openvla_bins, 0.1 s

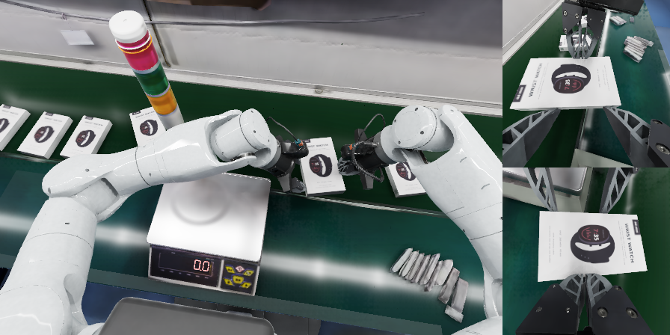R 242 5 719, -35 29 89, -1 -95 31, 0. L 130 17 714, 60 31 74, 10 89 -45, 69. Camera 791, 0 -44 -90

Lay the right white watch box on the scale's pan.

110 134 123 128 126 132 1 109 133 124 128 127 131 223
